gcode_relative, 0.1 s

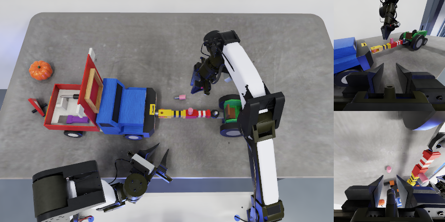R 442 -112 73, -15 42 -89, -98 5 19, 33. L 213 4 60, 81 -53 -26, -56 -83 -3, 34. Camera 9 -5 835, 41 -1 -91, -1 -100 1

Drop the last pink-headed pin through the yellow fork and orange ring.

T1 G91 G1 X2.8 Y1.9 Z-1.3 A0.2 B0.3 C-0.3 S33.5
T2 G91 G1 X0.0 Y0.0 Z0.0 A0.0 B0.0 C0.0 S33.3
